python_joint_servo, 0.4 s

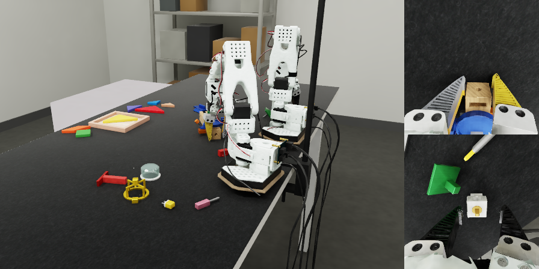R joints 79 -4 35 58 -56, 23 -291 35, 1 0 -100, -75 -66 -1, 37. L joints 49 28 -2 66 95, 140 -62 16, -1 3 -100, 80 61 1, 25. Camera -224 738 340, 42 -84 -35, -89 -45 0
right.servo_j([1.374, -0.066, 0.619, 1.008, -0.974])
right.gripper.move(0.037)
left.servo_j([0.857, 0.492, -0.042, 1.155, 1.664])
left.gripper.move(0.025)

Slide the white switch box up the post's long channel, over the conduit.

right.servo_j([1.386, 0.042, 0.613, 0.917, -0.967])
left.servo_j([0.864, 0.501, -0.039, 1.131, 1.663])
left.gripper.move(0.018)
